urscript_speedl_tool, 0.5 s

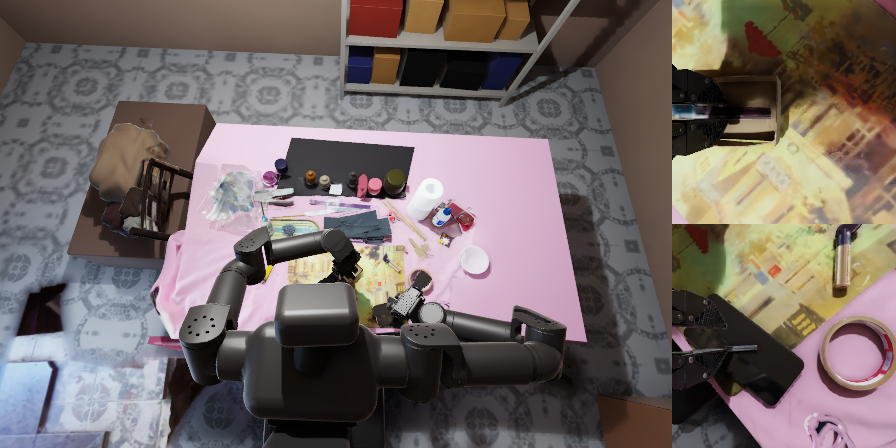R 226 1220 92, 0 100 0, 78 0 -63, 23. L 39 1273 233, 0 100 0, -70 0 72, 15. Camera 1295, 0 94 33, 100 0 0

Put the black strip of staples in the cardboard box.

speedl(in_tool([0.000, 0.000, 0.000, 0.00, 0.00, 0.00]), a=5) # right
rq_move(202) # right
speedl(in_tool([0.001, 0.000, -0.013, 0.00, 0.00, 0.00]), a=5) # left
rq_move(211) # left
